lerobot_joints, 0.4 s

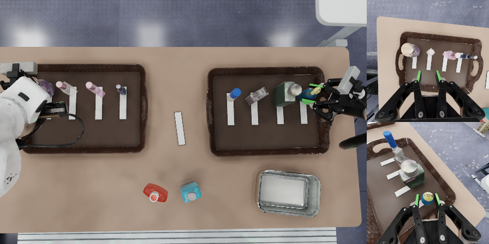R joints -25 18 17 -119 55 138 -111, 636 -405 52, 34 61 -71, 87 -50 -1, 50. L joints 7 -3 -12 -130 2 143 -13, 577 355 132, 28 4 -96, 10 -99 -1, 46. Camera 465 13 854, 10 -3 -99, 0 -100 3
{"right_j1.pos": -25.1, "right_j2.pos": 18.2, "right_j3.pos": 16.7, "right_j4.pos": -118.6, "right_j5.pos": 55.0, "right_j6.pos": 137.9, "right_j7.pos": -111.0, "right_grip.pos": 56, "left_j1.pos": 6.6, "left_j2.pos": -3.0, "left_j3.pos": -12.5, "left_j4.pos": -130.5, "left_j5.pos": 2.2, "left_j6.pos": 143.4, "left_j7.pos": -13.0, "left_grip.pos": 52}

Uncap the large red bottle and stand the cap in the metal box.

{"right_j1.pos": -25.2, "right_j2.pos": 15.2, "right_j3.pos": 16.4, "right_j4.pos": -118.4, "right_j5.pos": 53.6, "right_j6.pos": 135.6, "right_j7.pos": -108.1, "right_grip.pos": 55, "left_j1.pos": 3.7, "left_j2.pos": -8.7, "left_j3.pos": -11.9, "left_j4.pos": -140.2, "left_j5.pos": -6.0, "left_j6.pos": 153.1, "left_j7.pos": 3.9, "left_grip.pos": 52}
